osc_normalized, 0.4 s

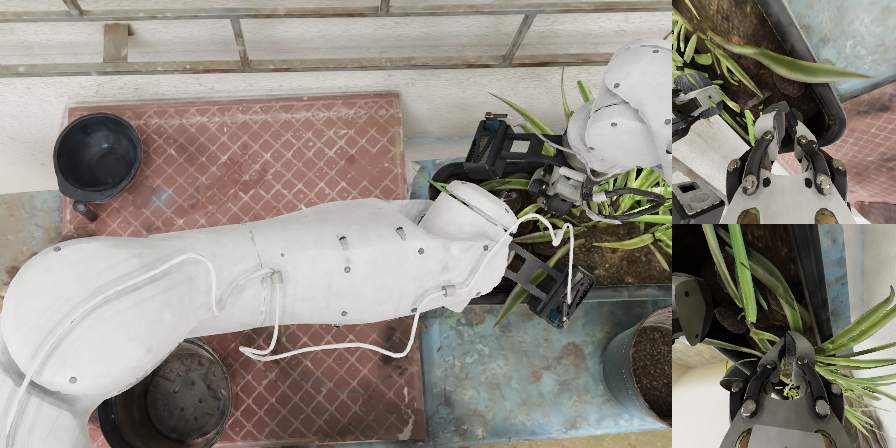R 460 -273 147, -8 7 -99, 92 -39 -10, 0. L 390 -190 142, 15 -33 -93, -77 55 -32, 0. Camera 222 1 935, 26 -1 -97, -2 -100 0

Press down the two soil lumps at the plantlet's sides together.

[0.060, 0.177, 0.010, -0.087, 0.050, 0.320, 1.00, -0.084, -0.132, 0.013, -0.106, 0.204, 0.344, 1.00]
